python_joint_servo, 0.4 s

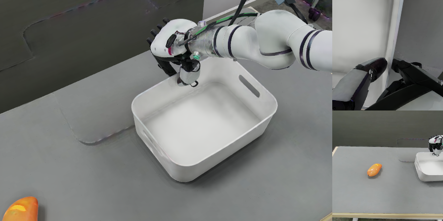R joints -91 31 143 -48 29 -12 248, 547 213 81, 12 -12 -99, 76 66 1, 2, tips 31 58 149, 33 86 153, 11 69 89, -8 71 85, -27 74 81. Camera -98 271 764, 63 -3 -77, -5 -100 0
arm.servo_j([-1.596, 0.538, 2.489, -0.844, 0.500, -0.202, 4.337])
arm.gripper.move(0.002)
arm.move_thumb(0.031, 0.058, 0.149)
arm.move_index(0.033, 0.086, 0.153)
arm.move_middle(0.011, 0.069, 0.089)
arm.move_ring(-0.008, 0.071, 0.085)
arm.move_little(-0.027, 0.074, 0.081)

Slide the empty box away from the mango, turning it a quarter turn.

arm.servo_j([-1.606, 0.556, 2.465, -0.778, 0.530, -0.132, 4.388])
arm.gripper.move(0.000)
